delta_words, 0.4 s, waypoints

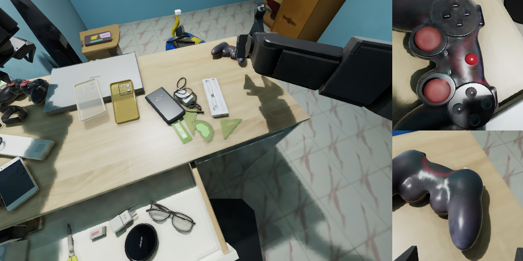R 190 315 534, 7 53 85, 100 -4 -6, 57. L -584 322 415, -42 90 12, 18 -5 98, 98. Base. Camera 423, 0 87 50, 100 0 0

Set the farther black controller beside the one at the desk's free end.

R right 0 tipaway 0 open 1 L left 41 down 62 tipaway 5 ccw 3 tipright 1 open 1 B500500500
